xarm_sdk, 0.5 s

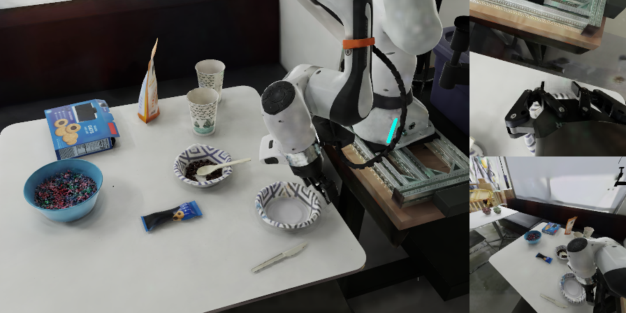R 266 179 26, -40 -8 -91, -26 96 3, 70. Camera 737 934 852, -25 -73 -64, -95 32 1
arm.set_servo_cartesian([266.3, 179.4, 26.4, 178.2, -24.3, -164.1])
arm.set_gripper_position(670)

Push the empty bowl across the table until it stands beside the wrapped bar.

arm.set_servo_cartesian([356.3, 202.4, 23.3, 180.0, -24.1, -165.2])
arm.set_gripper_position(662)
